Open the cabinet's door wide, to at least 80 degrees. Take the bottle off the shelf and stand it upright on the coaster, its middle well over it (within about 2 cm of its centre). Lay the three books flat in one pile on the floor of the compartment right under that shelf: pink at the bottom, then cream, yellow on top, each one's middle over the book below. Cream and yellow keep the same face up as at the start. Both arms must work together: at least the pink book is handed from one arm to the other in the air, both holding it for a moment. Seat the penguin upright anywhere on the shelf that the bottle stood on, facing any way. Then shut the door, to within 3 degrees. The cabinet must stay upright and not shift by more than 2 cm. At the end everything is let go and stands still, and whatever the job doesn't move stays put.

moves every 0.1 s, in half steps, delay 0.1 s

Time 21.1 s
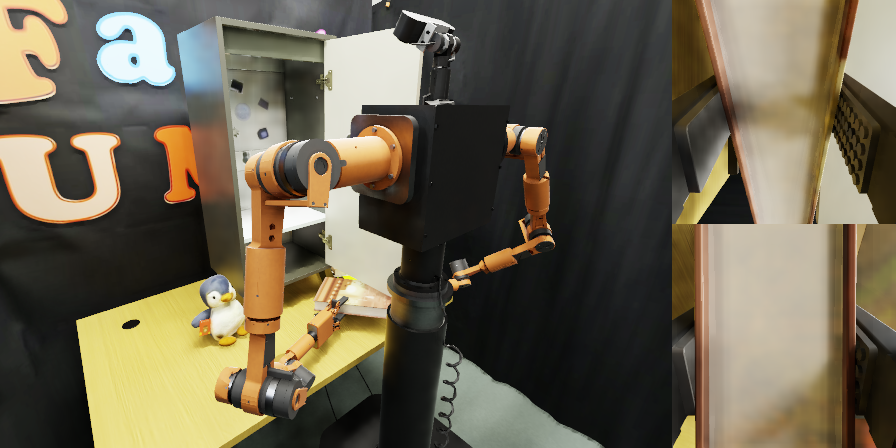C519 R539662509402502483498400501040e672606503 L508662493553500585499400501041e458616360

R500496500 L500500500502500502460
R500496500 L500500500502500502460
R500496502
hold
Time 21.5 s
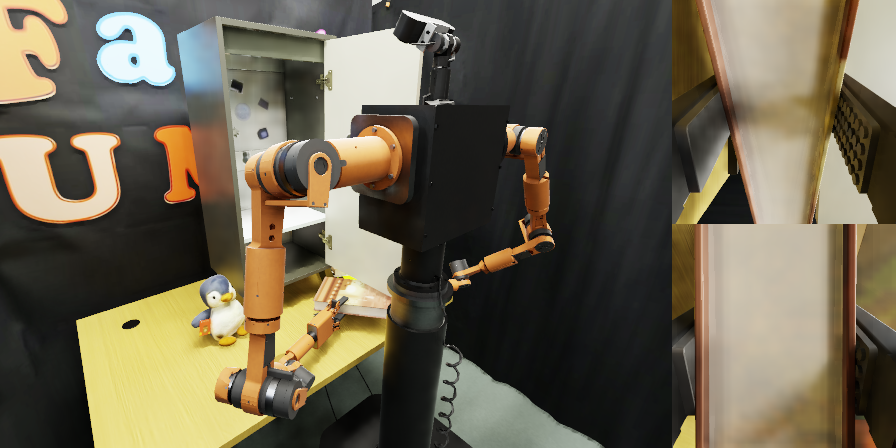C519 R538662508402502483498400501040e672606503 L508662493553500585499400501041e458616360

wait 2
R500500500500500500526 L502496500
R500504500500500500526 L502492500
R502508500500500500524 L498492498
R506512502500500500507 L496486496
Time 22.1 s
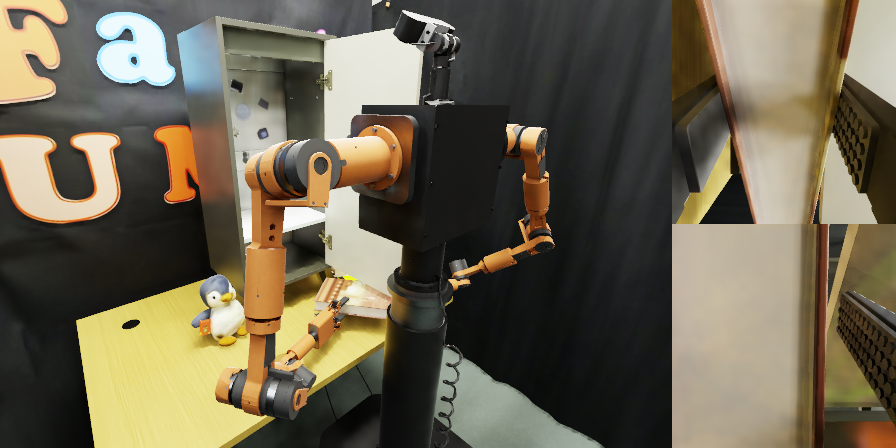C519 R538661508402500482500400500061e672606503 L509662493552502585500400502041e458616359

R536510508 L485482483500498498490
R563504513 L475486473500496498490
R589484519498502498500 L453490449500488498490
R609466524 L432498428500482498490
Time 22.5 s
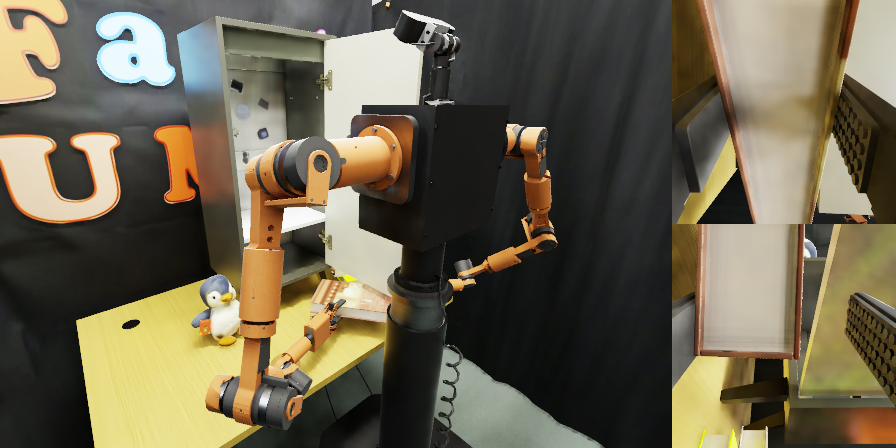C519 R547660511402499482501400499064e675604502 L504661488550503587502400502041e456614352

R539472554488524493500 L426500422500480496490
R461486584479548489500 L430500420498480496490
R429490588469554486500 L432480428500478496490
R419492590463554482500 L431468434500476498490
